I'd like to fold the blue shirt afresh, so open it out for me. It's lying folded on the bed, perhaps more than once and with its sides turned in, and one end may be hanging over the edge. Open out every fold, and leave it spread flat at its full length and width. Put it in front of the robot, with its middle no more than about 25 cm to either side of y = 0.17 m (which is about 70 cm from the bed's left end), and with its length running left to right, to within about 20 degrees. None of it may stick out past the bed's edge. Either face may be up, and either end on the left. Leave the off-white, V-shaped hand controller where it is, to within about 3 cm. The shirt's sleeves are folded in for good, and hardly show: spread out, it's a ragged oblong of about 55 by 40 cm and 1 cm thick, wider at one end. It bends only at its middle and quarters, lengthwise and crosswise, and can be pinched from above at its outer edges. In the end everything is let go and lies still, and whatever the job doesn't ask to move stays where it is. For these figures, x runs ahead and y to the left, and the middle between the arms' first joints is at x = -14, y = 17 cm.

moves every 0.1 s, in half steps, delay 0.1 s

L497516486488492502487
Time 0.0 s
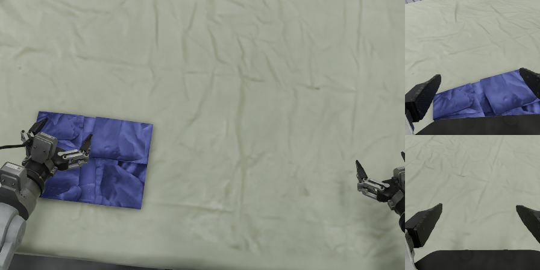C576 R595790315484558580598500520101e599728165 L429789329526557578594502467100e392718185

L497530472474486503487
L504530469472484503477
L503526473472484503484
L505526473472484503477e498508519
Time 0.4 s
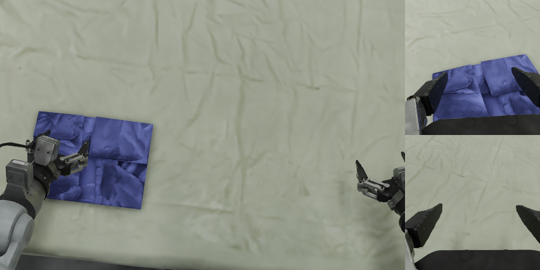C576 R595790315484558580598500520101e599728165 L427796323517571569597500477081e393720185

L501526475474484503484e493506526
L505514485484492503490
L504512487486492503484
L501518484484490501486e467480539
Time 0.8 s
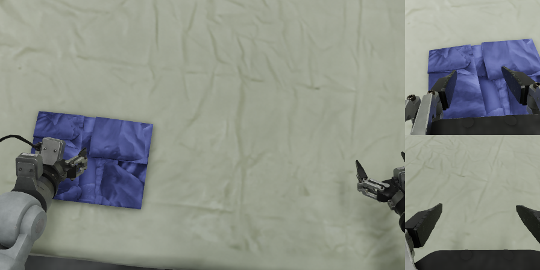C576 R595790315484558580598500520101e599728165 L426801318508582557599499487060e392721189

L503518483484492503490
L498510492491496504500
L505510493492498502486e475482531
L498510492490496502486e472478534
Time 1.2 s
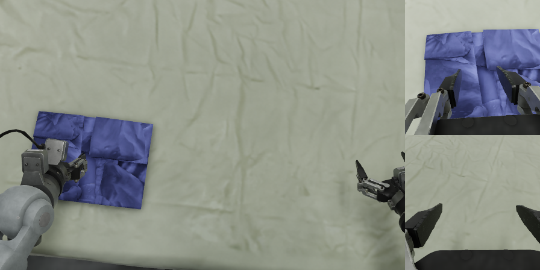C576 R595790315484558580598500520101e599728165 L427804315505587549600499493047e388719194

L496510491490496502490
L500510492492496502500
L498510492492494502500e483488530
L500510492490494502500e480484534
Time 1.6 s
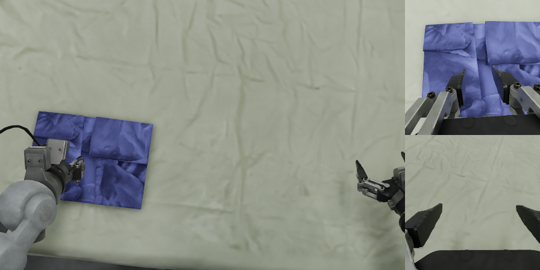C576 R595790315484558580598500520101e599728165 L427807313502590544600499497035e385717199

L497506496494498503500
hold
Le493492507
Le493492507
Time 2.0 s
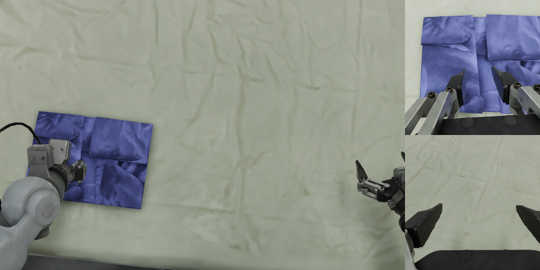C576 R595790315484558580598500520101e599728165 L427808312501591540600500499035e382715203

hold
hold
hold
L498522500
L496542501
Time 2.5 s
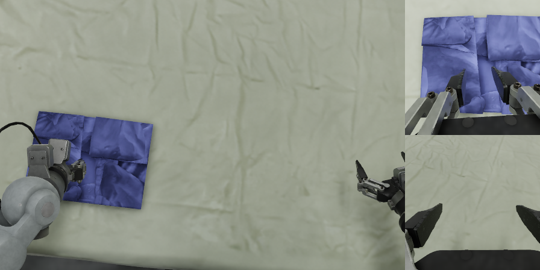C576 R595790315484558580598500520101e599728165 L426808312500591541600500498035e382714204

L499538496e487486527
L499532496e480478532
L494528499
L499530496
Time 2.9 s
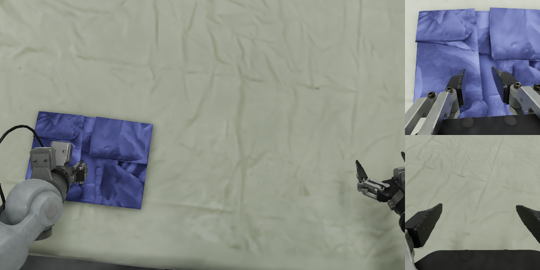C576 R595790315484558580598500520101e599728165 L426815312500591541600500499035e380712208

L502524498e490488524
L502518500e485482529
L496514499
L498516500
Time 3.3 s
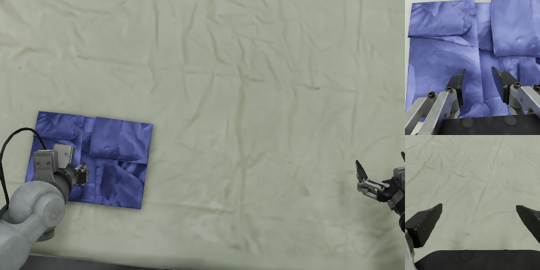C576 R595790315484558580598500520101e599728165 L426819312500591541600500499035e379711212

L500516500
L502516500e494492520
L502510500500502500466e492488520
L498504498498502500466
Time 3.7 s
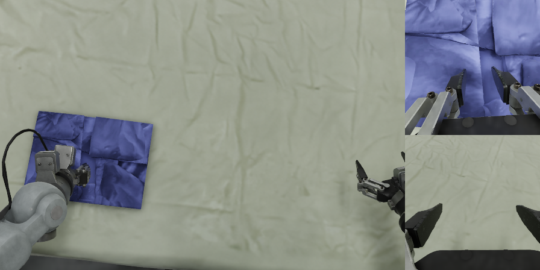C576 R595790315484558580598500520101e599728165 L425822312500591541600500499030e379711213

L504502497498500498477
L499502496500500500492
L499502496500500500492
L499502496500500500492
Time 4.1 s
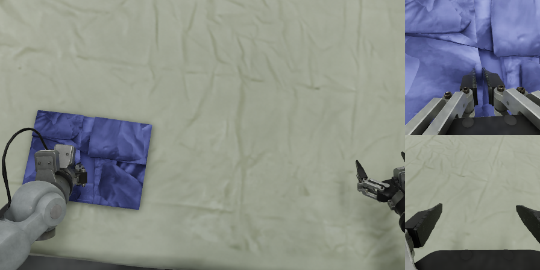C576 R595790315484558580598500520101e599728165 L426822312501591541600500498009e378710214

hold
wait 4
L531496500
L560492503498498500492
L585490506
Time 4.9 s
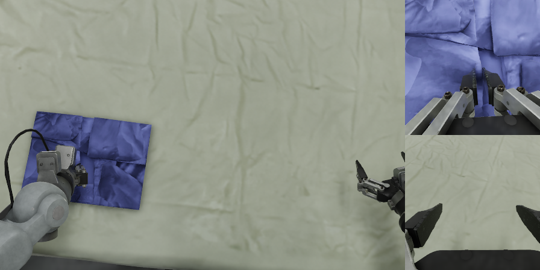C576 R595790315484558580598500520101e599728165 L427822312499592540600502499009e379712215

L588490512501498496492e530540527
L582492513502496498492e529536533
L582494513
L588494512502498498492
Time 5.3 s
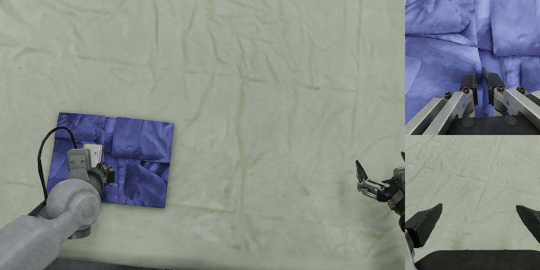C576 R595790315484558580598500520101e599728165 L442822312498592539600501501009e386720219

L583496510
L582496513502498498492e539536535
L580496513502496498492e538532539
L570480513
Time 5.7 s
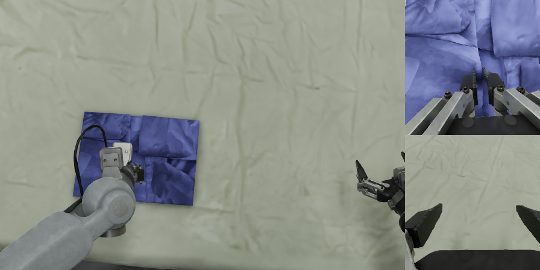C576 R595790315484558580598500520101e599728165 L458821313498592540600501504009e394729223

L563466510498498498492
L531442510496500499492
L506426511e476474535
L477422517500502498492e452452538
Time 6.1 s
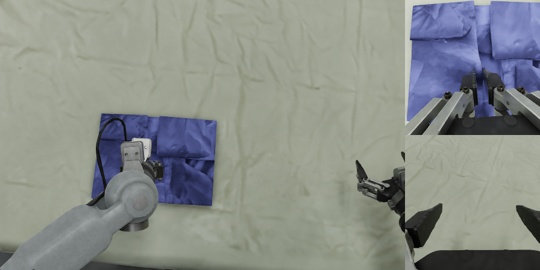C576 R595790315484558580598500520101e599728165 L467815313498593536600501504009e398732227

L468426514498504500492
L460430514498504500492
L456434515498504500492e448434524
L444442515e439420524
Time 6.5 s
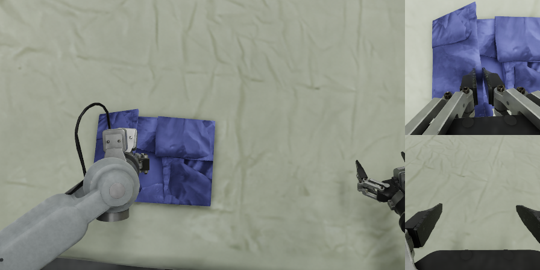C576 R595790315484558580598500520101e599728165 L460802314499594533600500502009e389722232

L440448516500504502492
L437458510500506500492
L435462512500506500492e450416495
L427474510500504500492e454412493
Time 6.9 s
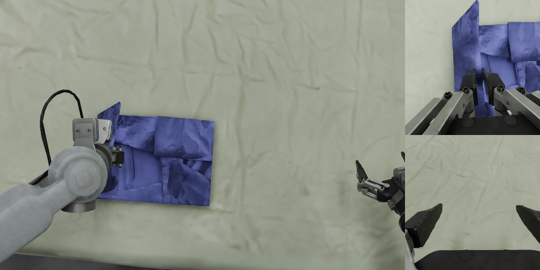C576 R595790315484558580598500520101e599728165 L448793315500595531600500499009e378707233

L427482510500506500492
L424494508500506502492
L422500509502504502492
L424512507502504502492
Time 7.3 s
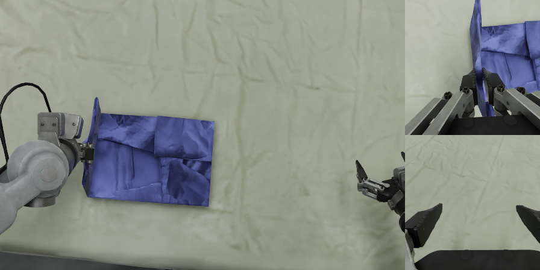C576 R595790315484558580598500520101e599728165 L434791316502595531600499494009e371692230

L424520507502504502492
L430530505502504500492e488456492
L429538503502504502492e491464496
L435546500502504502492
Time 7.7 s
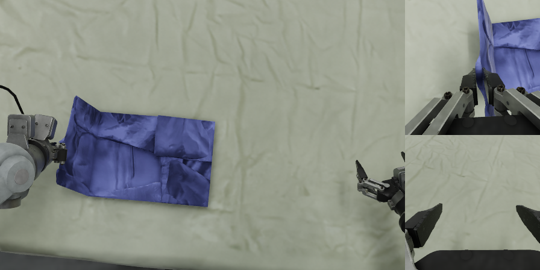C576 R595790315484558580598500520101e599728165 L420795317504594533599500490009e368683227

L445550500502504500492
L451558499502502500492
L455564499504502499492
L469564496
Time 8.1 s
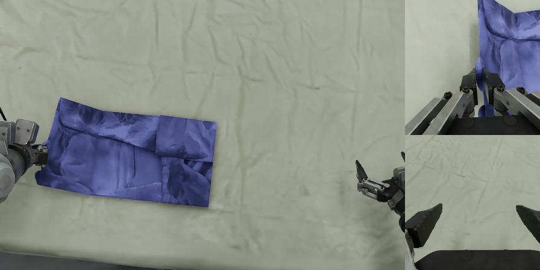C576 R595790315484558580598500520101e599728165 L409805319505593536599500487009e367681226

L477558494502500500492
L487548496
L495530495
L498522500502500500492
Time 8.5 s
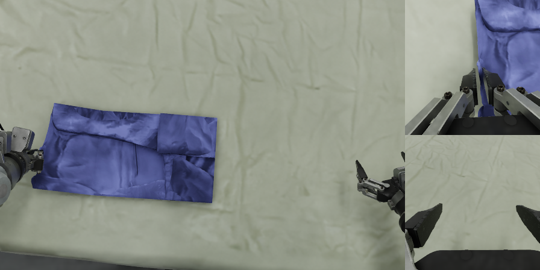C576 R595790315484558580598500520101e599728165 L405815318505593537599500486009e369686227

L498522502
L498526500
L500520500502500500492
L500516502
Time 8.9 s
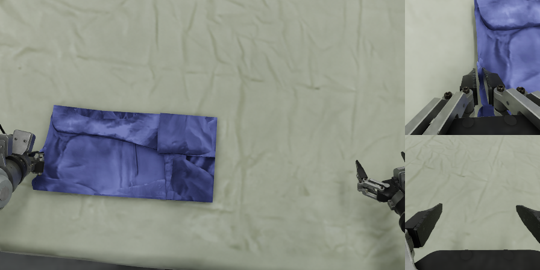C576 R595790315484558580598500520101e599728165 L404819318505592538599500486009e369688227

L500516500
L500516502
L500516502502500500492
L500512502
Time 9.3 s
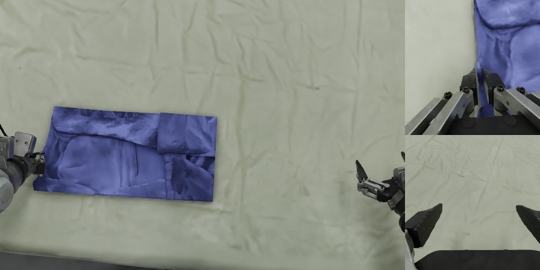C576 R595790315484558580598500520101e599728165 L404822318505592539599500486009e370690227

L500506500
hold
hold
hold
L500502500500500500514
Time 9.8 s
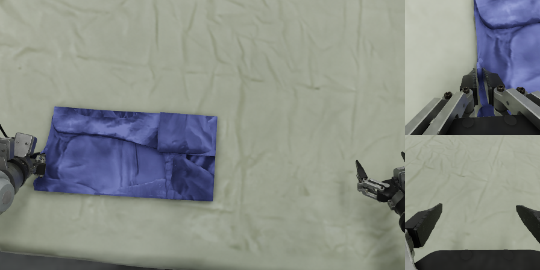C576 R595790315484558580598500520101e599728165 L404823318506592540599500486009e370691227

L500502500500500500512
L502500500500500500509
L503498504
hold
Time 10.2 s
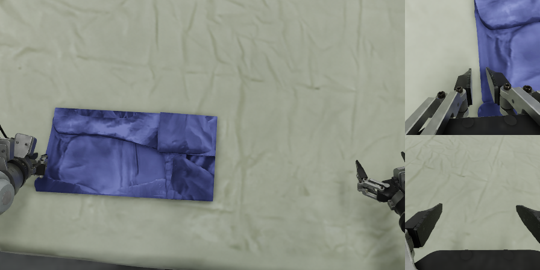C576 R595790315484558580598500520101e599728165 L403823318505592539599500486020e370691227

hold
hold
L508472500502492500500
L516448501502484500500
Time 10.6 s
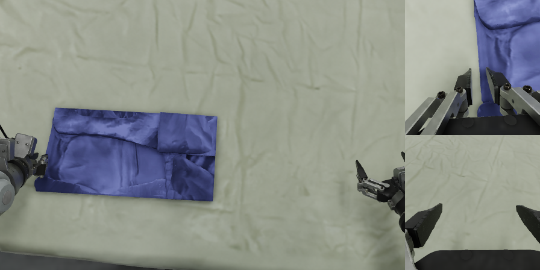C576 R595790315484558580598500520101e599728165 L404823318505592540599500488020e370691227

L545452500500488500500
L567472499500494500500
L583488498502496498500
L582490501501496496500
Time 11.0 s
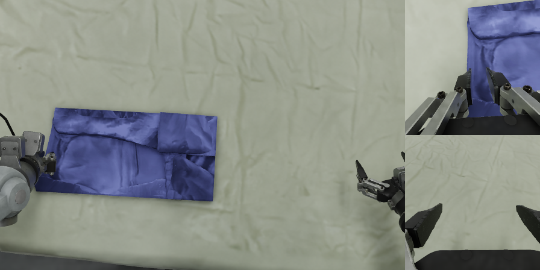C576 R595790315484558580598500520101e599728165 L411816317500592540600502496020e370690227

L579492499500496498500
L578492501500496500500
L582492501502496498500
L579492499
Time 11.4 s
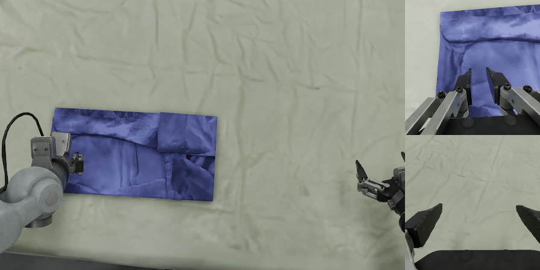C576 R595790315484558580598500520101e599728165 L426815317499592540600501499020e373698229

L577494499500496498500
L579494499e532556506
L579494499500496498500e534556506
L577494497
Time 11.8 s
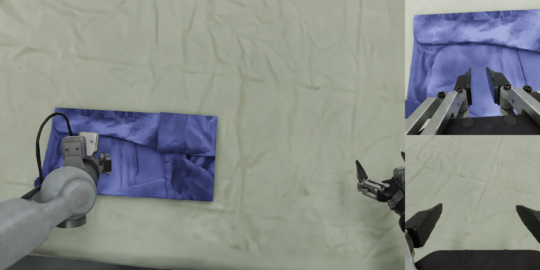C576 R595790315484558580598500520101e599728165 L441813317498592540600501502020e379708231

L577494497502496498500
L577494499502496498500
L577496497500496498500
L577494497500496498500
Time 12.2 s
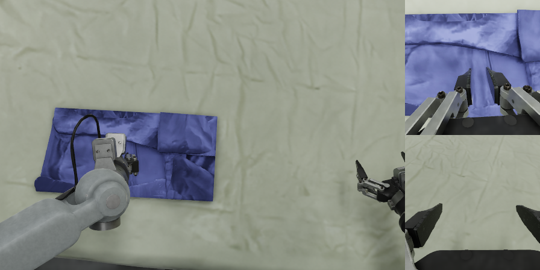C576 R595790315484558580598500520101e599728165 L456813316497591540600501505020e386718234

L547496499
L541498500
L539498501500496500500
L549496499
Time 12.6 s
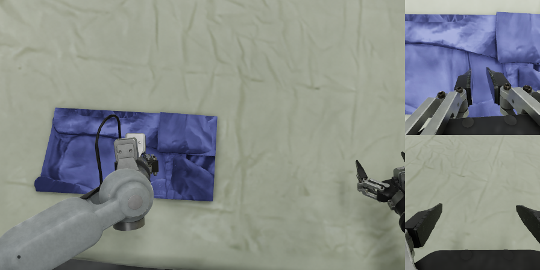C576 R595790315484558580598500520101e599728165 L466812316497592540600500507020e392725236

L526498499
L518500501
L518500501500498502500
L524498499
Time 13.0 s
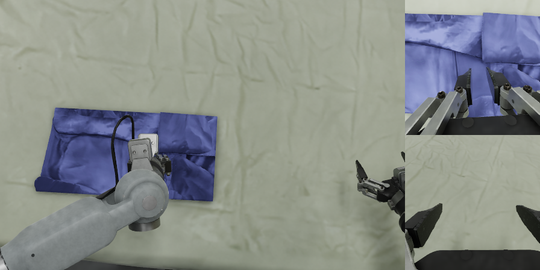C576 R595790315484558580598500520101e599728165 L472812316497592540600500508020e397728238

L518498501
L515500501
L515500501500498500500
L515500501
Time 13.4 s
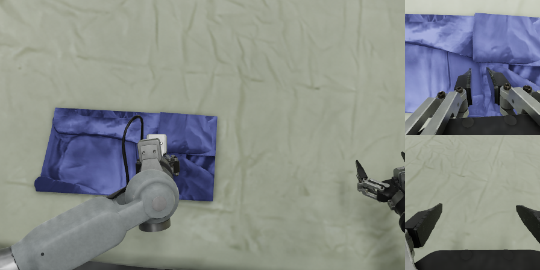C576 R595790315484558580598500520101e599728165 L476811315496592540600500509020e400731239

L515500501
L508500500
hold
hold
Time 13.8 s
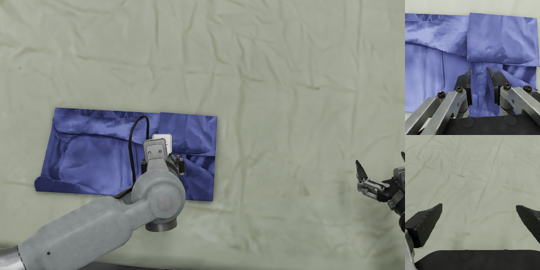C576 R595790315484558580598500520101e599728165 L478811315496592540600500509020e402732240

hold
L496516501500498500506
L494530501500498500506
L493534497500500500505
L495530495
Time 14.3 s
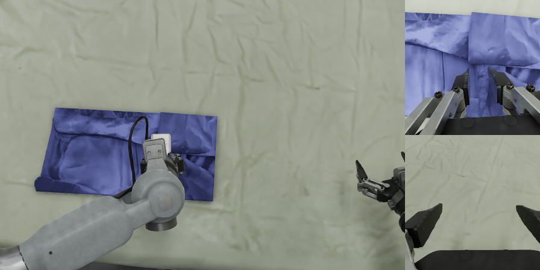C576 R595790315484558580598500520101e599728165 L477814316496591541599500510025e403732239

L495524495
L497518496
L499516496
L501518496
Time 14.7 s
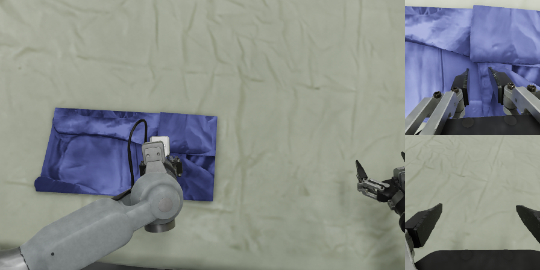C576 R595790315484558580598500520101e599728165 L477818316496591541599500510026e403733239

L501518496
L501518496
L502512498
L499506496498500500474
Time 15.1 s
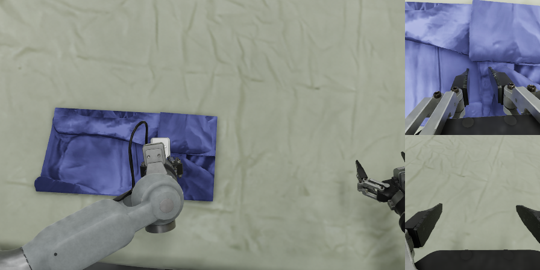C576 R595790315484558580598500520101e599728165 L477821316496591541599500510026e403733239

L502502498498500500474
L502502498500500500484
L502500498500500500492
L502500498500500500492
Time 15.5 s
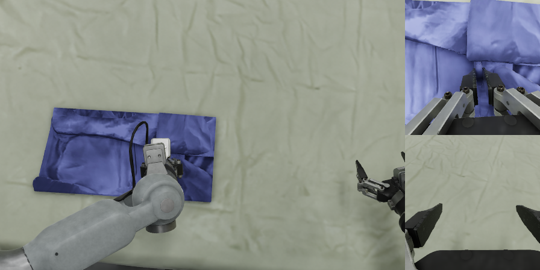C576 R595790315484558580598500520101e599728165 L477821316495591540599501510009e404733239

L500502498500500498492
L500500498
L500500498
hold
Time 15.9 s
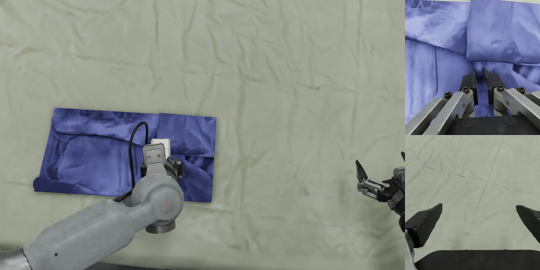C576 R595790315484558580598500520101e599728165 L477822316496591540600500510009e403733238

hold
hold
L504470499504500501492
L506442501508500500492
L520428500510502500492
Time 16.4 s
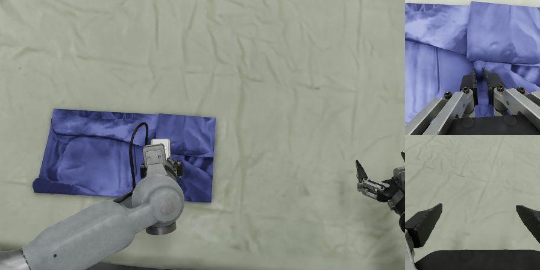C576 R595790315484558580598500520101e599728165 L477818315495591542599500510009e403733238

L527428501510504500492
L539430501510506498492
L547434501510508498492
L555440500510508498492e529520501
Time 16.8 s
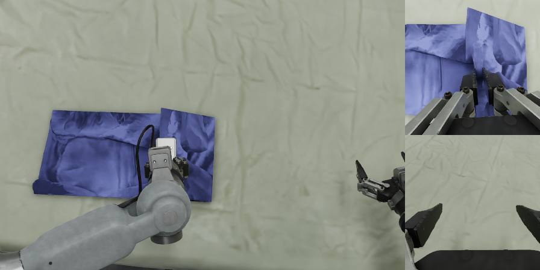C576 R595790315484558580598500520101e599728165 L481805315496588547600500508009e403733239

L561446498508508498492e539526501
L566456495506508499492
L569462497506510499492
L575470498504510499492
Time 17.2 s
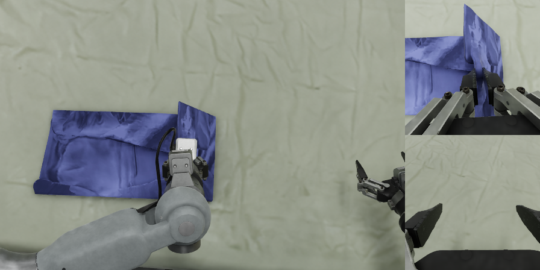C576 R595790315484558580598500520101e599728165 L493795315499585552600500503009e410737240

L575478500504510499492
L577490499502512500492
L573498498500512502492
L573508498500510502492e560518515
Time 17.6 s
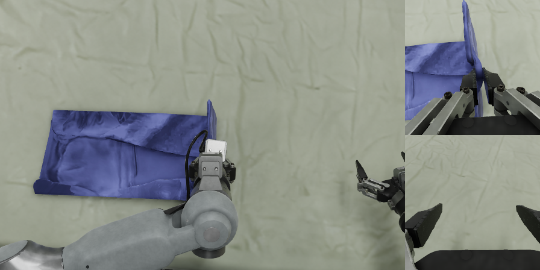C576 R595790315484558580598500520101e599728165 L508792314503585553600500495009e420741244

L573516498498510502492e560516515
L569528499496510503492
L565532502496510501492
L559542501496508501492
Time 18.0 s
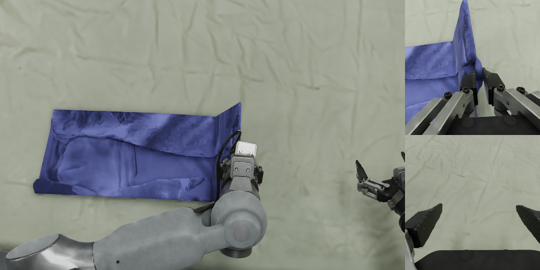C576 R595790315484558580598500520101e599728165 L522795313506586551599500488009e431743247

L553548502494508503492
L547556501493506503492e537494532
L541560502492506502492e531490535
L531558504494506503492
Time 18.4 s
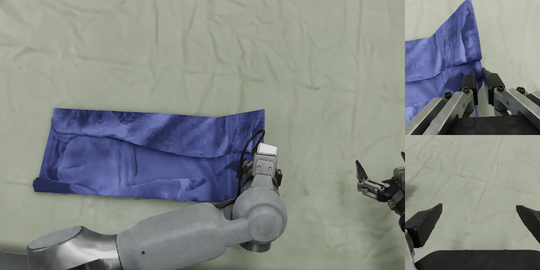C576 R595790315484558580598500520101e599728165 L533805312508588547599500483009e439744250

L521552502494504503492
L516544501
L509524502e508490523
L507520503496500501492e505488526
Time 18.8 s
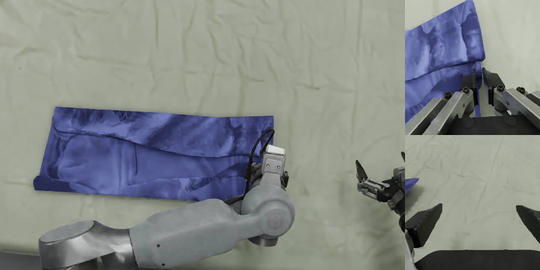C576 R595790315484558580598500520101e599728165 L537815312508590543598500481009e443743253

L503520507
L501522506
L502518502498502502492
L502516502e503492516
